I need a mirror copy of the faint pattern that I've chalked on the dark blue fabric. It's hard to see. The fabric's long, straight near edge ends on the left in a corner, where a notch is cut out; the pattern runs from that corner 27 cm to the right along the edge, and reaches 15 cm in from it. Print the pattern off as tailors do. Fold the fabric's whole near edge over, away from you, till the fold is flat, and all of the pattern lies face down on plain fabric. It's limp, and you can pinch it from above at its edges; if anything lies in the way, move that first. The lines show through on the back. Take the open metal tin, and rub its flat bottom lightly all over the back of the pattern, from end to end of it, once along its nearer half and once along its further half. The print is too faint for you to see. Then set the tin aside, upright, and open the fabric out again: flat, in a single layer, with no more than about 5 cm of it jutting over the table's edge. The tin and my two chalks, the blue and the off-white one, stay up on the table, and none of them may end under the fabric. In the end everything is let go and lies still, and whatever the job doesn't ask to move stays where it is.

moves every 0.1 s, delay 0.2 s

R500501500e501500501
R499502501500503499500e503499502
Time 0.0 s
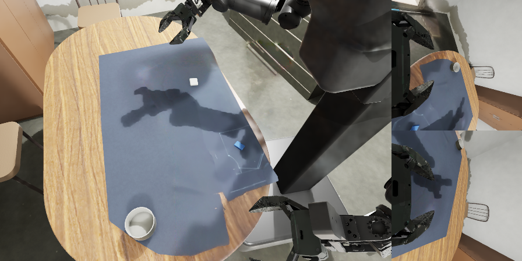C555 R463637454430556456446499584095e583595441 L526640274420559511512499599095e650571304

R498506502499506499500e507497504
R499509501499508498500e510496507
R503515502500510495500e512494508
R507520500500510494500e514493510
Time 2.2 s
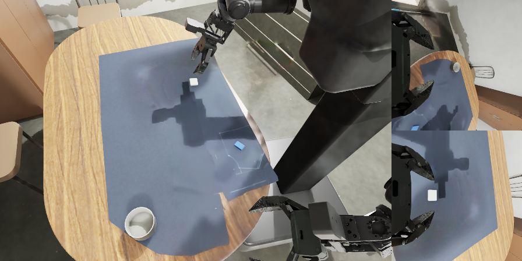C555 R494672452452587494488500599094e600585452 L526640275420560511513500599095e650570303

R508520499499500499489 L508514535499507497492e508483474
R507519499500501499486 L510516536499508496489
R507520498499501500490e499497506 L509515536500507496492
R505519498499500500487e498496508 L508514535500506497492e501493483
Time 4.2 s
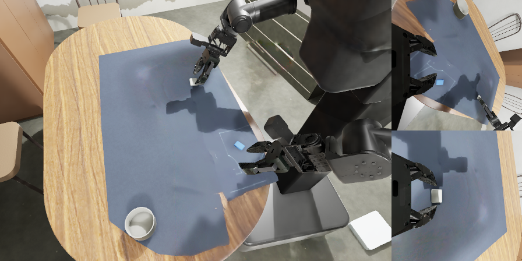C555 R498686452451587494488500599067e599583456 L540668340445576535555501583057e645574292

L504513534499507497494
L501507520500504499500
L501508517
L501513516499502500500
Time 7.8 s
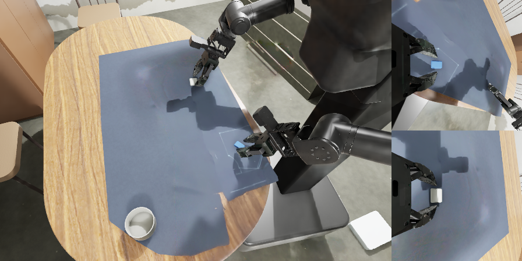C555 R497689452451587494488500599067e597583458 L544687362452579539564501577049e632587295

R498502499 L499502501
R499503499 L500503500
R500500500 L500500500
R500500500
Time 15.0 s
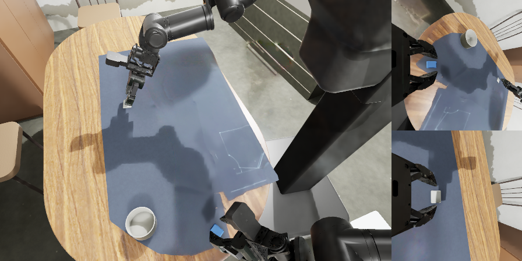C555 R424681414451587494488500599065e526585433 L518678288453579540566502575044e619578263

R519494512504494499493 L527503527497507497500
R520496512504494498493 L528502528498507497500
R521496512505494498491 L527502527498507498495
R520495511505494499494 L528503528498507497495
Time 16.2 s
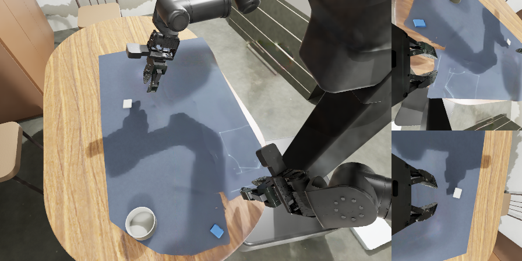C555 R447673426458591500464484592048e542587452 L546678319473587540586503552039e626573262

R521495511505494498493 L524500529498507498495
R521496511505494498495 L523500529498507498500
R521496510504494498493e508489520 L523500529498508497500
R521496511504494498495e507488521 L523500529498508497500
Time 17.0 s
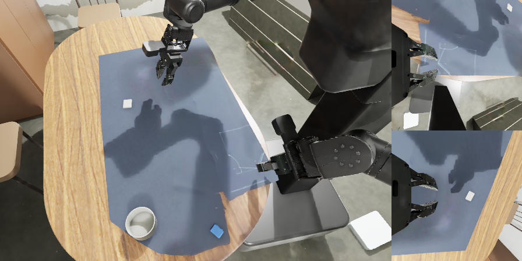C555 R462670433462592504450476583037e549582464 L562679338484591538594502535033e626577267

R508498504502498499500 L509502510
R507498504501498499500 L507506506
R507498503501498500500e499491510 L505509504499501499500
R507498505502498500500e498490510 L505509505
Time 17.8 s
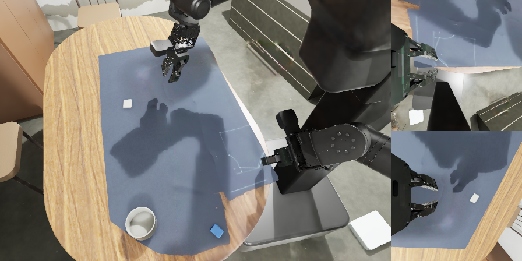C555 R468669436463593506445473579034e550578470 L569683345489592537596500528033e626580271

R504498503 L503506503
R503499502 L503504502
Re496494504 L502502500
Re495494504
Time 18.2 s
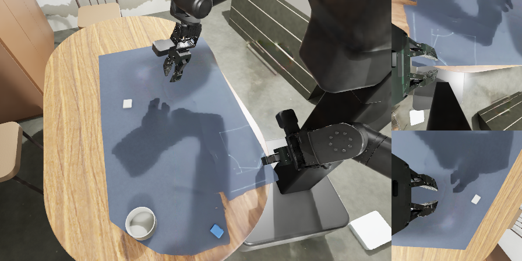C555 R470669436464593506443473578034e551577471 L570685346490593536596500527033e626581272

R498498503
R498498502
hold
hold
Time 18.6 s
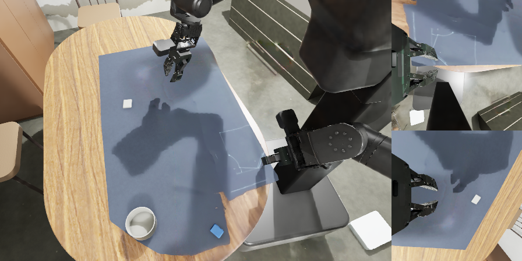C555 R470669436464593506443473578034e550575472 L570685346490593536596500527033e626581272

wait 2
Re499500499
R499501500501499500500e500501499
R498503500501499501500e502503498
R498504498500499502500e506504498
R499506498499499503500e509506497
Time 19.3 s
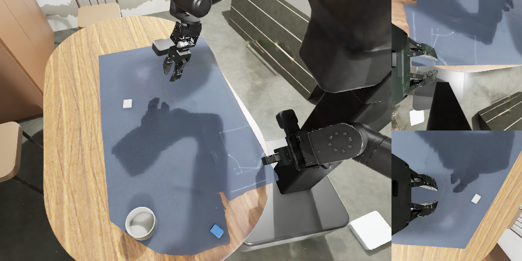C555 R470668437463593507443472577034e550575472 L570685346490593536596500527033e626581272

R499507498500499504500e512507497
R500508499500499504500e513508496
R500509498500498504500e515509495
R501508499500497504500e517509494
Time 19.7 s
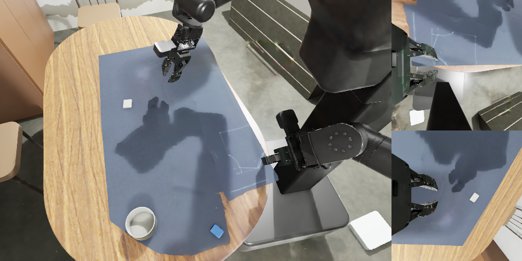C555 R467670437458590507444468576034e554577471 L570685346490593536596500527033e626581272

R503508498500497504500e519509494
R504508499501497505500e520509494
R505508499502496505500e522509493
R508507500502495504500e525508493
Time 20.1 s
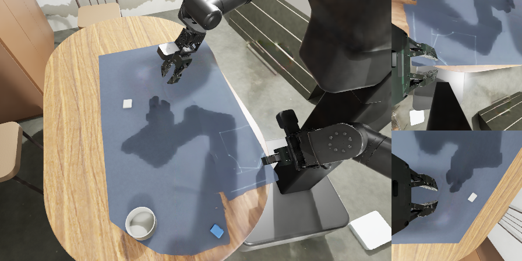C555 R466672437450587506443463573034e560581469 L570685346490593536596500527033e626581272

R510506501503494504500e527507493
R513505503504494504500e528506492
R516506502504493503500e529505492
R519506503505493502500e530504491
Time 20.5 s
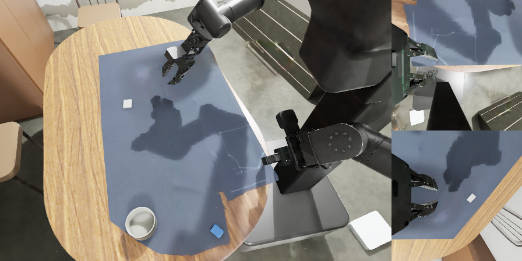C555 R467673438443582505441454566034e570584466 L570685346490593536596500527033e626581272

R522505505506492501500e531502491
R525505505507492500500e532501491
R528505507509492499500e532499490
R532506506509491498500e533497490
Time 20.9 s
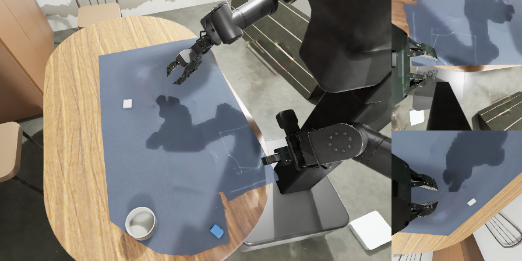C555 R472674440439579505435446554034e581585463 L570685346490593536596500527033e626581272

R534506508510490497500e533495491
R538506510511491496500e532493491
R540506511512491494500e531492490
R541507512512491493500e530491489
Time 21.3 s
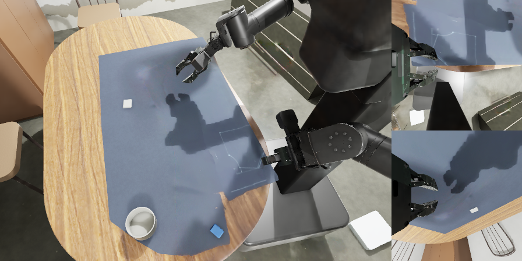C555 R483674444439579508428440535034e594583460 L570685346490593536596500527033e626581272

R542506514513491493500e529490490
R544506516513492491500e528489490
R545506516513492490500e527488490
R543504518514493491500e525488490
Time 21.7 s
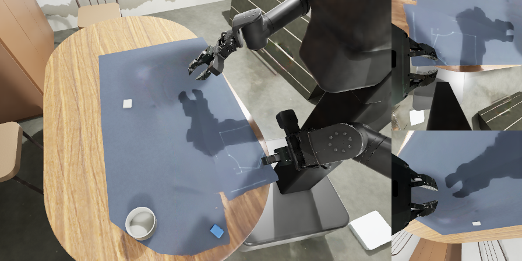C555 R498676449444582515419443513034e605580456 L570685346490593536596500527033e626581272

R544503518513494490500e523487491
R542502517512494490500e521487491
R539500519512494491500e519487492
R538500518512495491500e517488492
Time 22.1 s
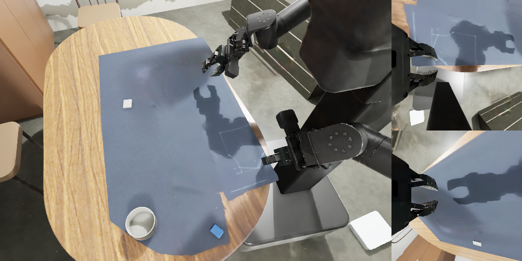C555 R514677456453585525412453492034e614575452 L570685346490593536596500527033e626581272

R535499517511496491500e515489493
R530499514509497492500e513490493
R525497513508497493500e511492494
R521497510506498494500e509493495
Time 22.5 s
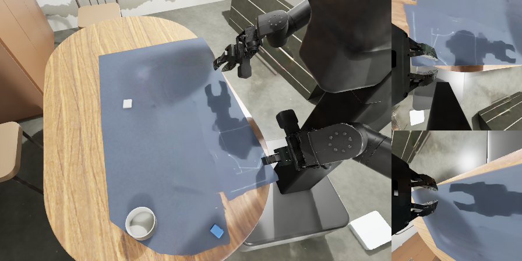C555 R528677463461585536408467478034e621571450 L570685346490593536596500527033e626581272

R515498508505499496500e506495497
R509499505503500498500e504497498
R505500502e502498499
R504500501
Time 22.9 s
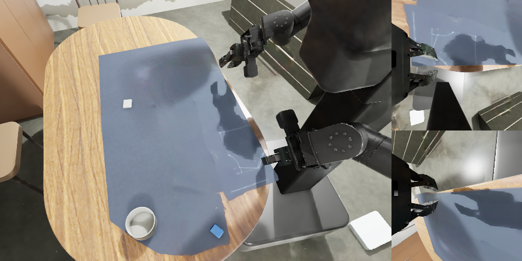C555 R535676466466584542407475473034e623568448 L570685346490593536596500527033e626581272

R503500501
R502500501
hold
hold
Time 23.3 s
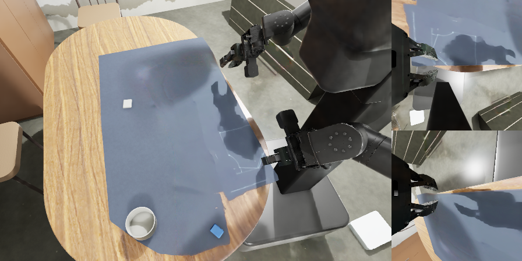C555 R535676467466584542407476474034e623568448 L570685346490593536596500527033e626581272

R501507501 L498501501
R500513501 L497501501
R499514500e488506511 L496501502
R498508500e488502516 L496500502
R496506500 L496500501
R496507500 L495500501
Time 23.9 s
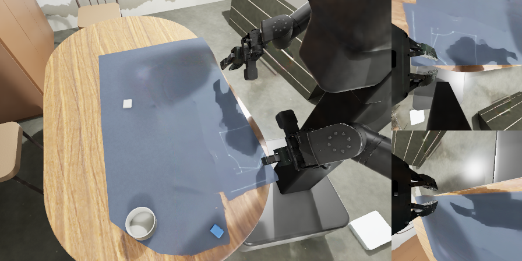C555 R536680467467584543406476475034e621570449 L570686347490593536596500527033e626582273

R498508500 L495500501
R498507500500499500500e492503509 L495500501
R499507500e491502511 L496500501
R497506500 L496500501
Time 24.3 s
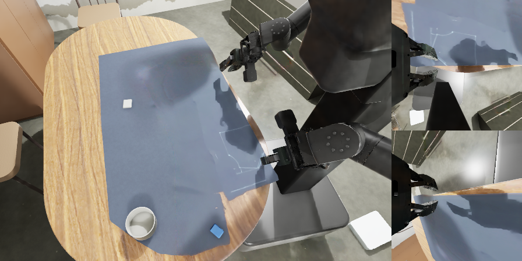C555 R536683468467584543406476474034e619571452 L570686347490593536596500527033e625582273

R497505500 L496500500
R497502500 L496500500
L497500500
hold
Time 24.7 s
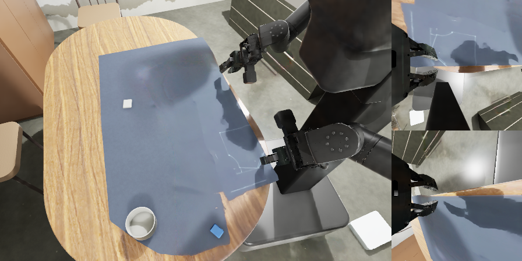C555 R536685468466584542407476473034e617572454 L569686347490593536596500527033e625582273

hold
hold
R498501499 L500501500
R498502499 L501502500
R498503499 L500502500
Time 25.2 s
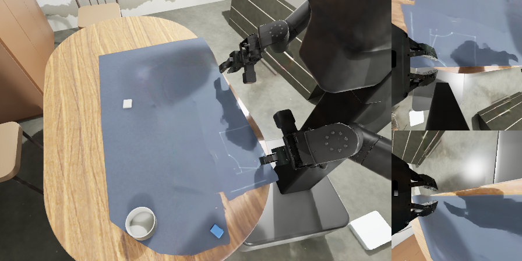C555 R535685468466584542407476473034e617572454 L568686347490593536596500527033e625582273

R499503500 L500502501
R500503500e495501506 L499503501
R500503499e494501506 L499503500
R500500500 L500500500
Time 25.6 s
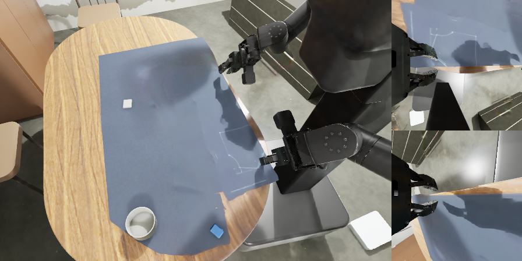C555 R535686467466584542407476473034e616573454 L569687347490593536596500527033e625583274

R500500500 L500500500
hold
hold
R500499500500500500466 L500497500500500500467
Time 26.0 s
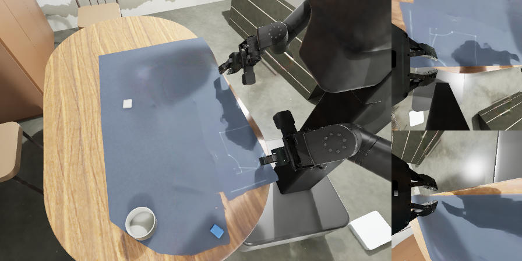C555 R535686467466584542407476473034e615573455 L569687347490593536596500527033e625583274

R500498500500500500466 L500495500500500500467
R500498500500500500476 L501494500500500500477
R501499501500500500491 L500496500500500500491
R501499501500500500491 L500498500500500500491
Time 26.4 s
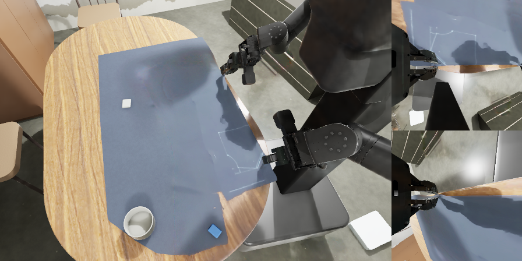C555 R535686467466584542407476473009e615573455 L569686347490593536596500527009e625583274

R502500501500500499491 L500499500500500500491
hold
hold
hold
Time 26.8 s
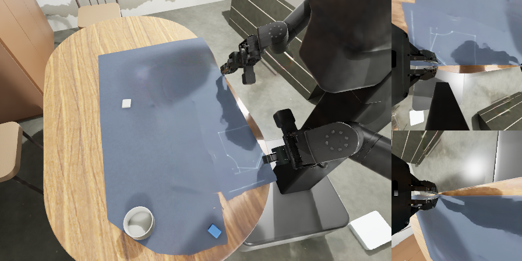C555 R535686467466584542407476473009e615573455 L569686347490593536596500527009e625582273

hold
R500484500504501501491 L499484500502500501491
R499467500508502503491 L498468499504500502491
R494457497509503505491 L495458497505500502491
R492453495509504506491 L493455495505499503491
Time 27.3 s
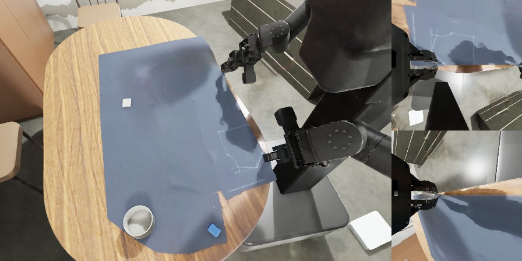C555 R535681468466582546407477472009e616572455 L568681348489592538596500527009e625581271

R486452494508503507491 L487454494504499504491
R483453493507503507491e498501501 L485455493503500503491
R477454492506503507491e493505504 L480457492503500503491
R471456490505501507491 L475458491503500504491
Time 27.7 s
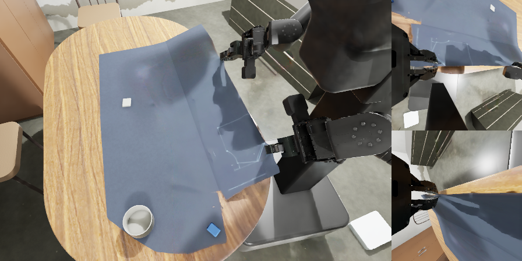C555 R531662466462572558407473473010e619571452 L564663346485588544596502528009e627573264

R465459489503501508491 L471461490501500504491
R463461488501501508491 L469463489500500504491e491504498
R458463488499501508491 L462467489499500504491e485512501
R455465487498500507491e475518505 L460470488499499504491
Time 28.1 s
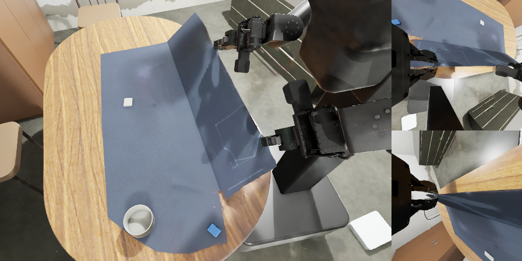C555 R521645463458565564409468474009e616573453 L554646343481586547596506527009e624571259

R456471488498499507491e472518507 L460476489498499504491
R459477489498498506491 L463482490498500503491
R465482490498499504491 L467486491498500502491
R464484490497499504491 L467489490497500502491
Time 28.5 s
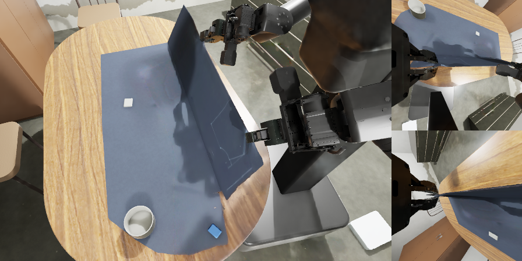C555 R506634458454564562411461475009e608579454 L540635338478586545596510528009e616576259

R462487489496498504491 L464491490497499502491e470515506
R463487490497498504491 L465492490497499502491e473514508
R463490490497498502491 L466496491497499501491
R462494489496498501491 L465499490497500500491
